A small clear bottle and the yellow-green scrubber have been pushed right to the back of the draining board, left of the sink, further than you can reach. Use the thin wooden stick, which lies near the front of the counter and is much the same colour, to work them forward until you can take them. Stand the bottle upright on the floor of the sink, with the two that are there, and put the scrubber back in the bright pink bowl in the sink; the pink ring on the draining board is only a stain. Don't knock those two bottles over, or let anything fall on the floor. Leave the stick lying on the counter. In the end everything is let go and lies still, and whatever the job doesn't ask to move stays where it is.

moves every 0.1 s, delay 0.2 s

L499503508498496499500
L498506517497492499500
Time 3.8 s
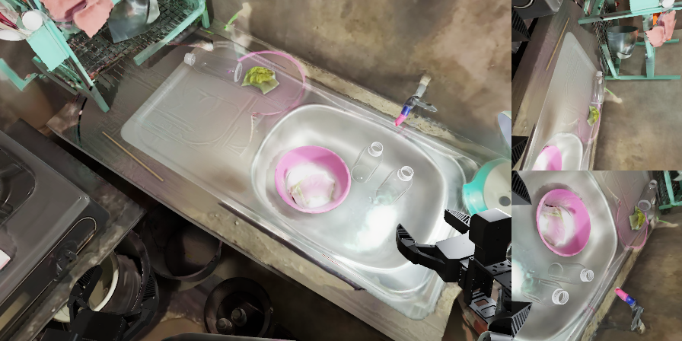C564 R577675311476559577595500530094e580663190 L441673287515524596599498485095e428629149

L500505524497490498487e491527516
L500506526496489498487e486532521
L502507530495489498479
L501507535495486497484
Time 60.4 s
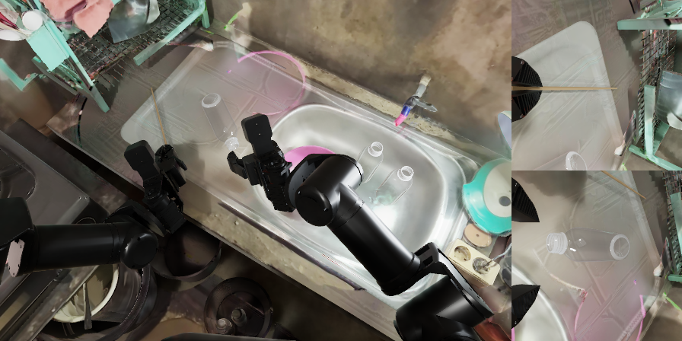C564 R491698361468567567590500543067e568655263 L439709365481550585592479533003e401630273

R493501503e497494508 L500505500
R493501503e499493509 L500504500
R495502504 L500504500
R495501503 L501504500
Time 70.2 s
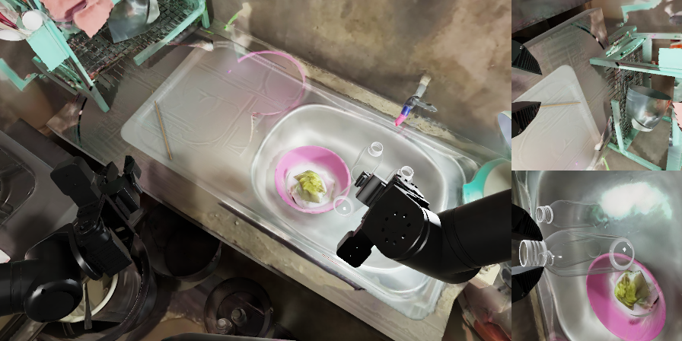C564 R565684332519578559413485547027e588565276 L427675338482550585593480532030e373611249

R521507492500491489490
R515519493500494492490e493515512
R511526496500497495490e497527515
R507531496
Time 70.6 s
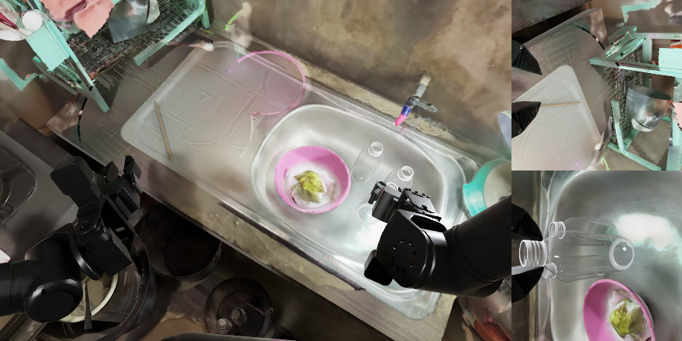C564 R572687329522574563406498534027e583565279 L427675338482550585593480532030e373611249

R502527500
R499523501
R499512502
R499509502
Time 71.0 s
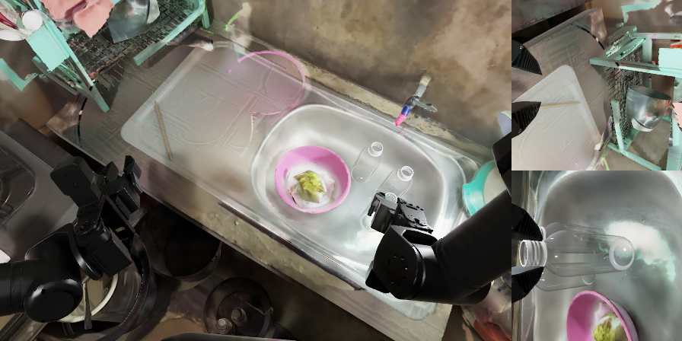C564 R574698328523575562406501534027e582575283 L427675338482550585593480532030e373611249

R499510502
R499511501
R498509502e506512501
R498506502e507510500
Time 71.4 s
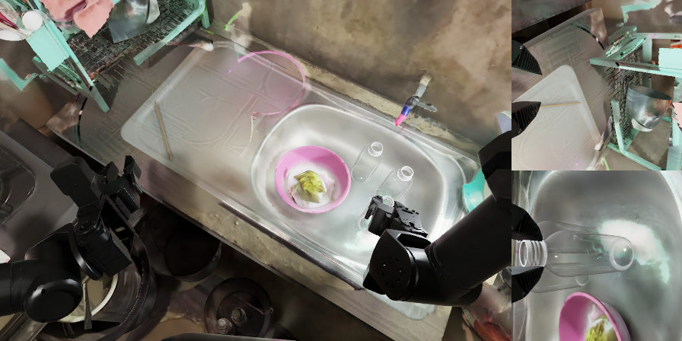C564 R574703327523575562406501534027e582580285 L427675338482550585593480532030e373611249

R501504501
R500504501
R499505502
R499505501
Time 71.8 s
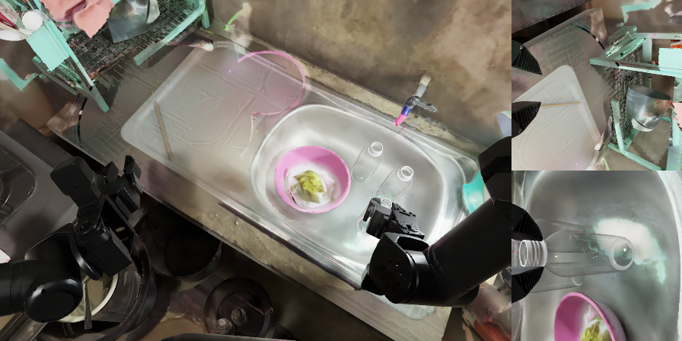C564 R574705328523575562406501534027e583583285 L427675338482550585593480532030e373611249

R499504502
R499502502
R499500503e504502499
R499499503e504502498
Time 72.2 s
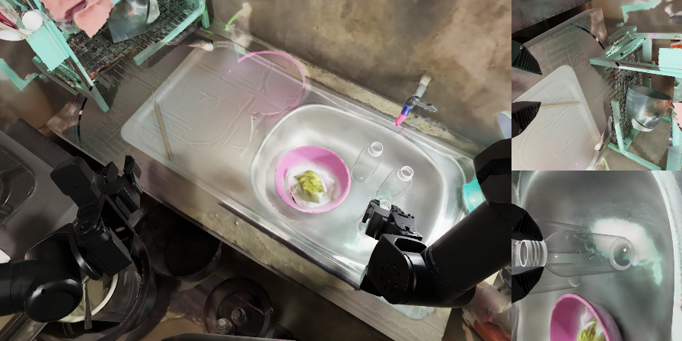C564 R574707328523575562406501534027e583585285 L427675338482550585593480532030e373611249

R500499501
hold
hold
hold
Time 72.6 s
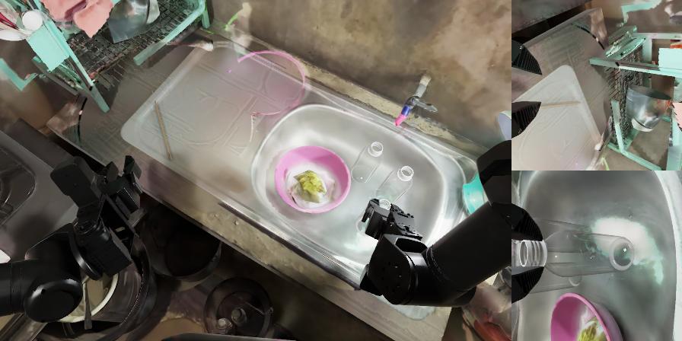C564 R574707328523574563406501534027e584585285 L427675338482550585593480532030e373611249

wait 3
R500500500500500500540
R500500500500499500540
R500500500500499500540
R501500500500500500522
R501501500500500500509
hold
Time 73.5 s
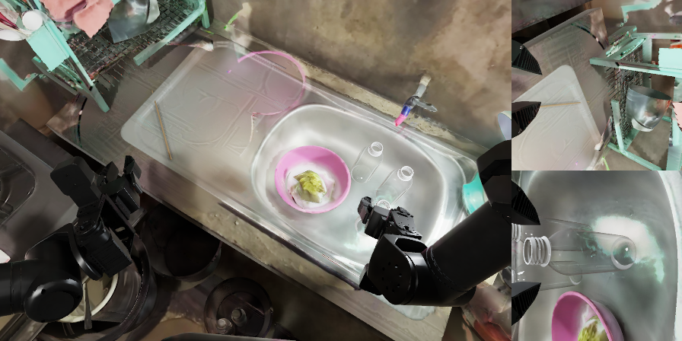C564 R573707328523574563406500533068e584585285 L427675338482550585593480532030e373611249

hold
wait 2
R499495495
R497490492
R495483488
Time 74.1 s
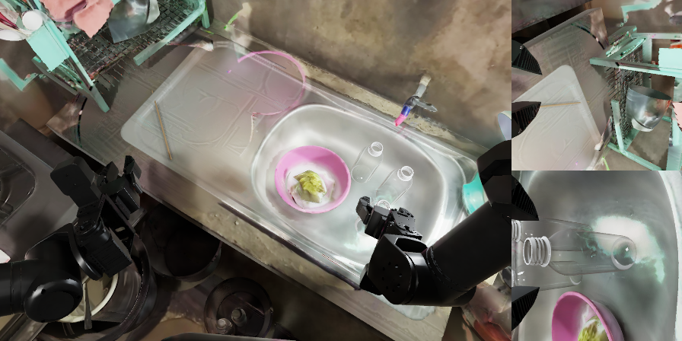C564 R574706327523574563406500533070e584584285 L427675338482550585593480532030e373611249

R494477486
R493470482
R492465480
R492462479
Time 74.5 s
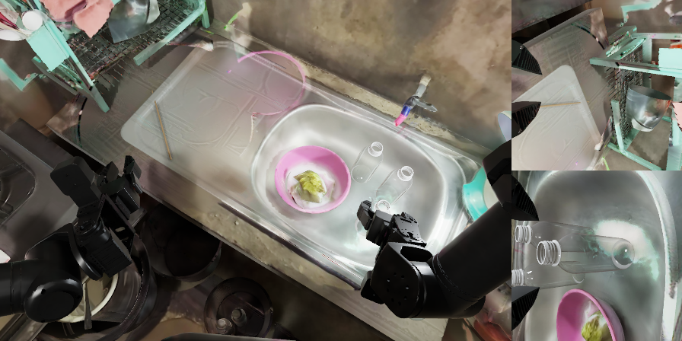C564 R572698322523574563406500533070e582577283 L427675338482550585593480532030e373611249

R492461480
R491465484e486467490
R493471486
R497484492
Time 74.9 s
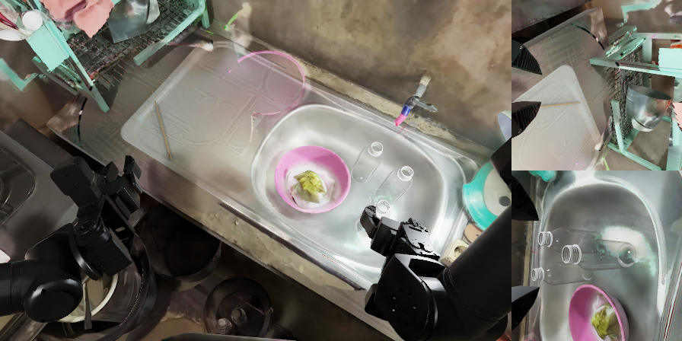C564 R568683314522575563406500533070e578565281 L427675338482550585593480532030e373611249

R498494498
hold
hold
hold
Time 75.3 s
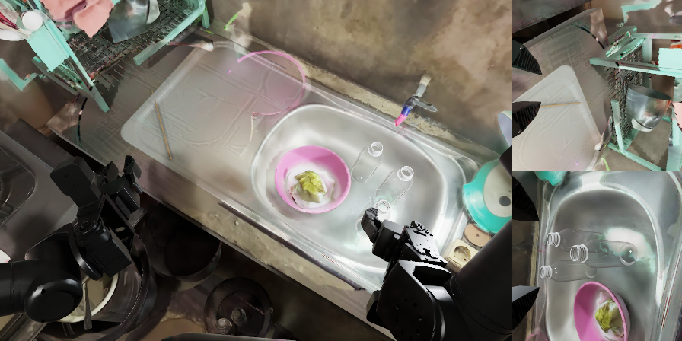C564 R568680311522575563406500533070e577560278 L427675338482550585593480532030e373611249

hold
hold
hold
hold
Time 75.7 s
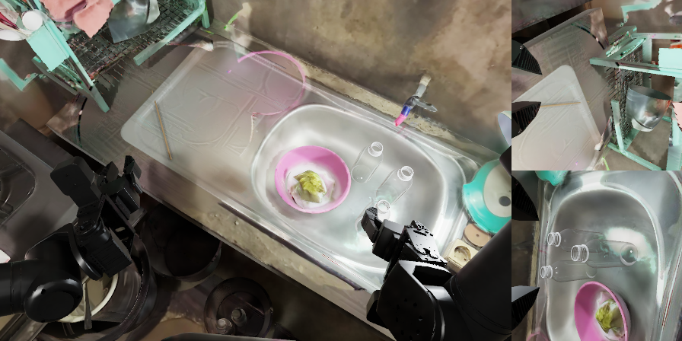C564 R568679312523574563406500533070e577560278 L427675338482550585593480532030e373611249

hold
hold
hold
hold
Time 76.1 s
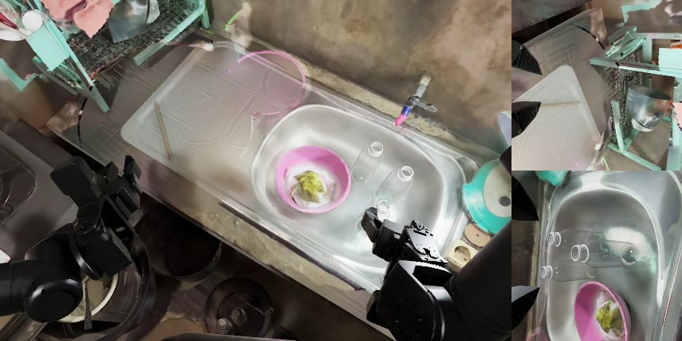C564 R568679312523574563406500533070e577560278 L427675338482550585593480532030e373611249

hold
hold
hold
hold
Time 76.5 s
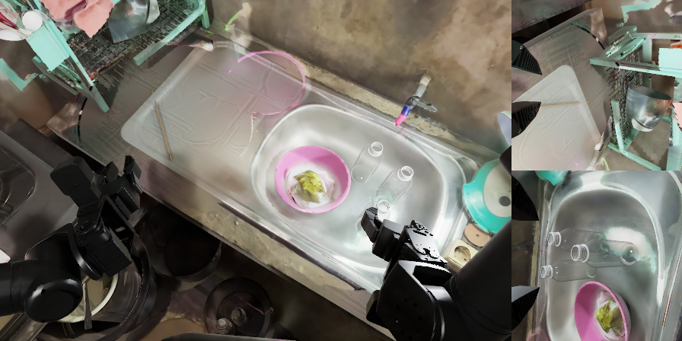C564 R568679312522574563406500533070e577560278 L427675338482550585593480532030e373611249

done
